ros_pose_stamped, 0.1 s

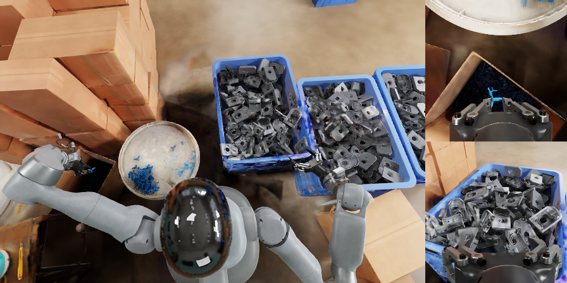R 302 -454 216, 76 33 -57, 39 -92 0, 97. L 303 646 69, 0 -1 -100, -97 -25 0, 18. Camera 50 -33 1153, 34 -1 -94, -5 -100 -1
right_pose: {position: {x: 0.3018, y: -0.4538, z: 0.2157}, orientation: {x: -0.867, y: -0.176, z: -0.456, w: 0.095}}
right_gripper: {position: 0.0966}
left_pose: {position: {x: 0.3030, y: 0.6455, z: 0.0685}, orientation: {x: 0.790, y: -0.613, z: 0.004, w: 0.004}}
left_gripper: {position: 0.0181}

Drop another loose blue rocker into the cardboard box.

left_pose: {position: {x: 0.2910, y: 0.7038, z: 0.0556}, orientation: {x: 0.825, y: -0.565, z: 0.002, w: 0.002}}
left_gripper: {position: 0.0000}
